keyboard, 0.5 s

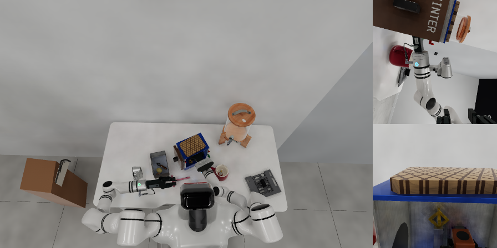R 44 1311 563, -40 33 85, 91 0 42, 30. L -68 1147 319, 99 -1 12, -4 -97 25, 37. Camera 1396, 0 87 50, 100 0 0

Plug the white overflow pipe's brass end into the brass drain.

R> d1 f1 z15
